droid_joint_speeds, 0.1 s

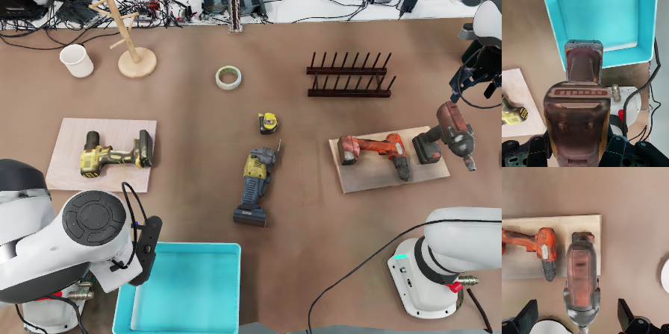R joints -8 -18 -5 -134 -5 105 -16, 383 -634 301, -19 -1 -98, 9 -100 0, 88. L joints -41 -52 -40 -142 -16 80 40, 6 279 345, 9 35 -93, -97 22 -2, 53. Camera -155 -28 1072, 42 -1 -91, -4 -100 -1

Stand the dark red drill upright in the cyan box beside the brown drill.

[0.00, 0.00, 0.00, 0.00, 0.00, 0.00, 0.00, 0.00, 0.05, 0.02, -0.27, 0.16, -0.31, -0.15, -0.45, 0.85]
